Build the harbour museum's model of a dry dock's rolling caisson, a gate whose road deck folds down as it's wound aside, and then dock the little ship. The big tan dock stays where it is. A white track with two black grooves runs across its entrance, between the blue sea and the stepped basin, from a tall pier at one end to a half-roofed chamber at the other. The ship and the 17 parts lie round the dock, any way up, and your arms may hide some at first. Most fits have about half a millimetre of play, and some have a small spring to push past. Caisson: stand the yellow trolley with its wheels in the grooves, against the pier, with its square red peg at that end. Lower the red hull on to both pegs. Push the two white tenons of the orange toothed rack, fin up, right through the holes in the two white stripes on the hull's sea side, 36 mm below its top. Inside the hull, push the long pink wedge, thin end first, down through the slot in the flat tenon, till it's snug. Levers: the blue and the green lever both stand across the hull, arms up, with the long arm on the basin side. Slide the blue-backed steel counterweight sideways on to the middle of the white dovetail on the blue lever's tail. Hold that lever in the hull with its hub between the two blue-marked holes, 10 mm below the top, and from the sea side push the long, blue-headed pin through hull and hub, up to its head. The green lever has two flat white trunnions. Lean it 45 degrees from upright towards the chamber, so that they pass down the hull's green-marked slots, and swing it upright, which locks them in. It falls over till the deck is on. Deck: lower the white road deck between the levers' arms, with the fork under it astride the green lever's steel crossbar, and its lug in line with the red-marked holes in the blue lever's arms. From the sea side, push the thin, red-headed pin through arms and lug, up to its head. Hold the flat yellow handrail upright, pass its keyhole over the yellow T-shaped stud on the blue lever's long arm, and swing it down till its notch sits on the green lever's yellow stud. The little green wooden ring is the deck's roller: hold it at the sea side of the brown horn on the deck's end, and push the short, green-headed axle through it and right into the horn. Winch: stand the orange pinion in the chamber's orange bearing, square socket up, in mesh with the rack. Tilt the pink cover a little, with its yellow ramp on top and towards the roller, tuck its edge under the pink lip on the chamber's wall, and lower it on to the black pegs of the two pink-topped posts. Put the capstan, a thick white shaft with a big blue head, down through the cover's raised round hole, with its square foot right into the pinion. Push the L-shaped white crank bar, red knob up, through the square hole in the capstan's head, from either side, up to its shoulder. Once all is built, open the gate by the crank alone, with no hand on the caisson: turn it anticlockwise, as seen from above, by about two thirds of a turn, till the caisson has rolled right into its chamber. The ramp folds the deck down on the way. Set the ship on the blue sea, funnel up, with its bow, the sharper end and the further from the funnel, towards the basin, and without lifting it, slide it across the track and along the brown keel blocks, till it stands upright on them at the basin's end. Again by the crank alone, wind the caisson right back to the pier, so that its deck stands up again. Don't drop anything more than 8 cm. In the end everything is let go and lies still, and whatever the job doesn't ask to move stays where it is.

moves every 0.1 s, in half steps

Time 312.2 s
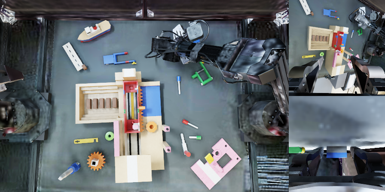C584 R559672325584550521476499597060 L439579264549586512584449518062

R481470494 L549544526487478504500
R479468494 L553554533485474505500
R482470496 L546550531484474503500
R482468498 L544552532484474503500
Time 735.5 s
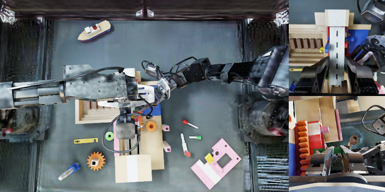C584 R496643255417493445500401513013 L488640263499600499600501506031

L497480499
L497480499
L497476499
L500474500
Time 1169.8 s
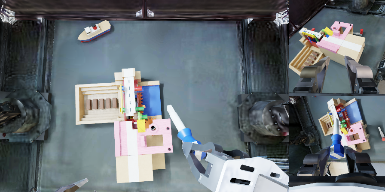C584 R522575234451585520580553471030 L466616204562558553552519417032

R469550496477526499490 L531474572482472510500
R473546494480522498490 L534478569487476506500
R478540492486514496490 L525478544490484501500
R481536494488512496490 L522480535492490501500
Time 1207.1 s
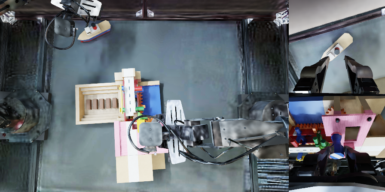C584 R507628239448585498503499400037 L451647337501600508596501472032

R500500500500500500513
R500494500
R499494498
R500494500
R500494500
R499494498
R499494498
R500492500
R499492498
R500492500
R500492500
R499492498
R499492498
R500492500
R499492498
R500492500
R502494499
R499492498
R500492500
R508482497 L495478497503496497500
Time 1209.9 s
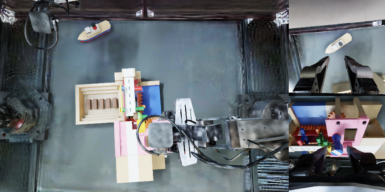C584 R513623239450586498506501400044 L444624333508598518599493490032

R527484493508486497500 L468428473507480489500
R526486489507484496500 L468432473507480489500
R525492485509480495500 L466434469507480489500
R525496479511476494500 L464436468505480490500
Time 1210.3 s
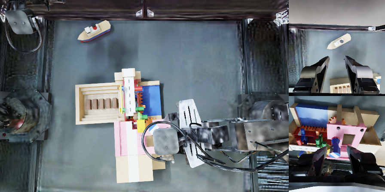C584 R517623238453588498516506401044 L438611329513596524599487501032

R524498477511476494500 L464440468505480490500
R521498476511476494500 L465444463505480490500
R521500476513476496500 L464444461504480488500
R520502478513476496500 L465448463504480488500
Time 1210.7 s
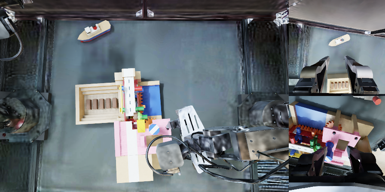C584 R520624235457590498528511405044 L433601323516594529597480511032

R520502477513474494500 L462450462504480488500
R520502478513474494500 L461452458504480488500
R520504478511476494500 L463458458503480489500
R522508478512472492500 L462462456503480489500
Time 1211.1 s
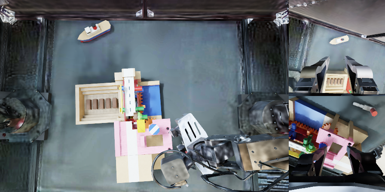C584 R523626231461592499545518413044 L425590315520591536593471522032

R524508477514470491500 L461464454503480489500
R519506481510476492500 L471476465501484491500
R523510480512474492500 L473478465501486491500
R524514477516468490500 L470478461501484491500
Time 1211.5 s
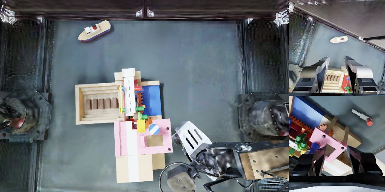C584 R527628228465594500560522423044 L419583307523588541588463530032

R529516473517462488500 L468480460501484491500
R529514473517462488500 L471486465501484491500
R528514478517464488500 L478492473500488494500
R530516477517462488500 L483498480498490494500
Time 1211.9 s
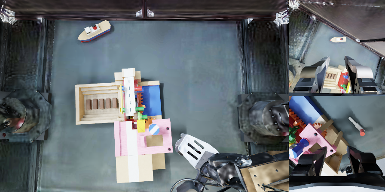C584 R531631224471596503578525442044 L413578300526585545583456535032

R528518476517462488500 L493504492495494497500
R526520477517462488500 L499510503494496500500
R524524477519462487500 L504512507494498502500
R521526476518462485500 L504510507
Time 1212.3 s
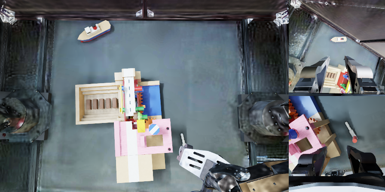C584 R535635221477597508591525466044 L412577298526585546582456536032

R519530475518462485500 L507512508
R516534473518464485500 L507512508
R514536472517464488500 L507512508
R514540472518464485500 L507512508
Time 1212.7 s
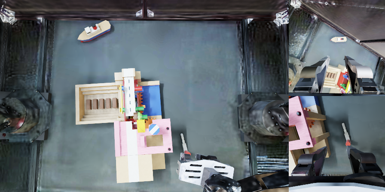C584 R537641217481597513597520487044 L411577298526585546582456536032

R511548477518464485500 L506512506
R513556481516468484500 L506510506
R511560490514472485500 L506506504
R511562496513478483500 L503506503
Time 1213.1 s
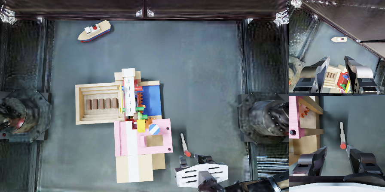C584 R538651214487597519599512508044 L412578299525586545582456537032

R510542499508486487500 L503506503
R509534503505492490500 L503506503
R509532508503496491500 L503506503
R509532508504496492500 L503506503
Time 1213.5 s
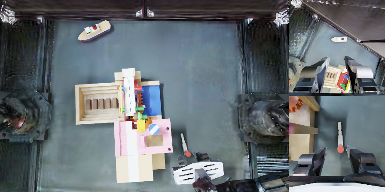C584 R540659214492597523599504516044 L412578299525586545582456538032

R508522506504498492500 L503504503
R507516508503498495500 L503502501
R505514509
R505514509501500496500
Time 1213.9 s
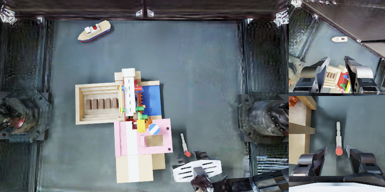C584 R540663214494597524599502517044 L412579299525586544582457538032

R505514509
R505510509
R504508507
R504510507
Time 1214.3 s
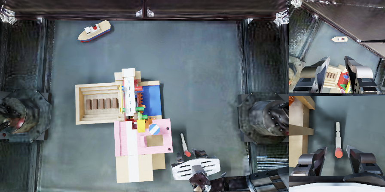C584 R540665215495597524599501517044 L412579300525586544582457538032

R503508508
R503502508
R504498505
R504496505
R504496505
R504496505
R504496505
R504496505
R503496503
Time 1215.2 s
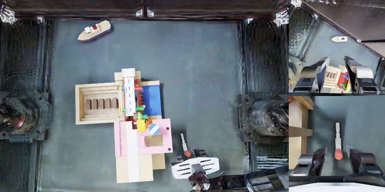C584 R540666215495597524599501517044 L412579299525586544582457538032

R503498501
hold
hold
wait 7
R499508504500500500487
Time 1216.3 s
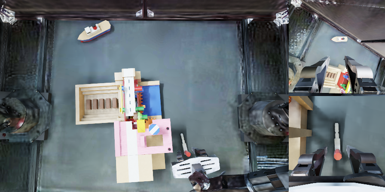C584 R541666216496597524599500516044 L412579299525586544582457538032

R500518506500502500487
R501524508502502499493
R500526506
R498526507
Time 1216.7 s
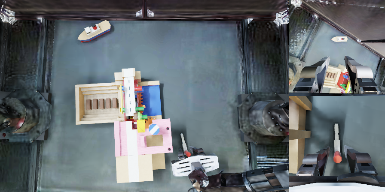C584 R541669217496597524599500516032 L412579299525586544582457538032

R500524506
R500524506
R500522506
R501520504
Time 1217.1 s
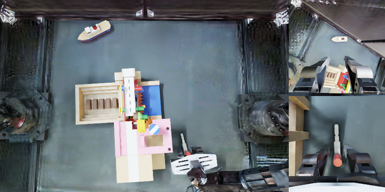C584 R541671217496597524599500516032 L412579299525586544582457538032

R499516504
R499516504
R502516506
R501512504
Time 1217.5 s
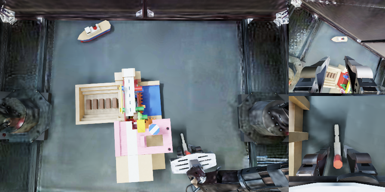C584 R541672218496597524599500516032 L412579299525586544582457538032

R501510504
R501510504
R501510502
R501510502
R501510502
R501508502
R501508502
R501508502
R501508502
R501508502
R501506502
hold
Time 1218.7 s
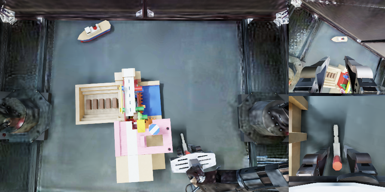C584 R541673218496597525599500516032 L412579299525586544582457538032

hold
hold
R499502503500500500468
R498502501498500501468
R500502500500500500482
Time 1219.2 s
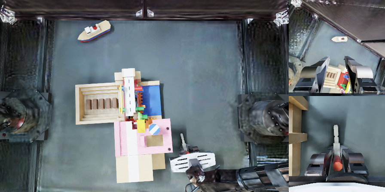C584 R541673218496597525599500516014 L412579299525586544582457538032

R502500499500498500487
R503500501500500500487
R503500501500500500487
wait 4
R500484500
R502466499
R501450497
